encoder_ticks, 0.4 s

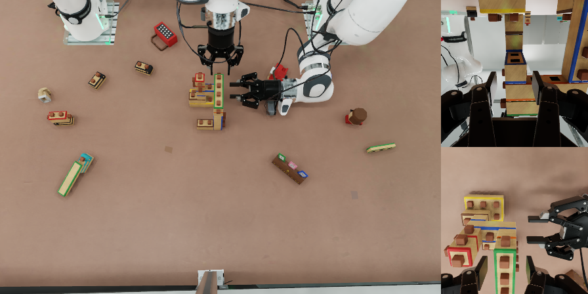R joints 54 17 10 -107 -24 129 -102, 343 36 215, 27 -1 -96, 2 100 0, 52. L joints -7 36 -17 -137 -110 102 -4, 352 82 106, -1 -100 0, 100 -1 1, 46. Camera 885 16 1050, -32 2 -95, 1 100 2
2666,2245,2156,828,1771,3520,891,52,1969,2461,1851,492,797,3211,2005,46

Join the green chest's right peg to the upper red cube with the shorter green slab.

2664,2241,2158,829,1778,3515,888,52,1967,2467,1851,499,798,3213,1999,46
